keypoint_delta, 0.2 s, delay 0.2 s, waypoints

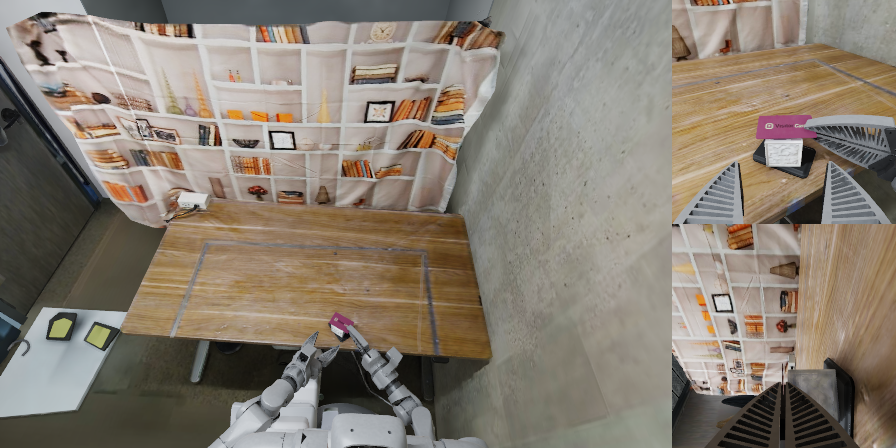R 84 1301 526, -58 -1 82, -1 100 0, 1. L -6 1280 470, 47 50 73, 84 0 -54, 83. Camera 1366, 2 78 63, 100 -2 0

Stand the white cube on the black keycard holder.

R501506500500479500500522500 L501499500503502500494502503
